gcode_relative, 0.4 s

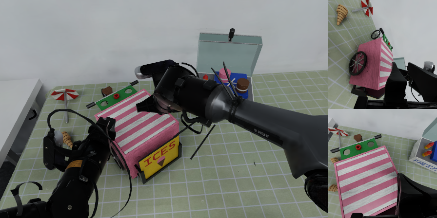R 410 29 173, 55 16 -82, 27 -96 -1, 0. L 309 157 210, 95 -9 -32, 27 -36 89, 32. Camera 17 9 606, 66 3 -75, 0 -100 -5

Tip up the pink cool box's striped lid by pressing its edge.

T1 G91 G1 X-2.9 Y4.7 Z-1.9 A0.1 B-0.1 C0.2 S0.0
T2 G91 G1 X0.0 Y0.0 Z0.0 A0.0 B0.0 C0.0 S32.2
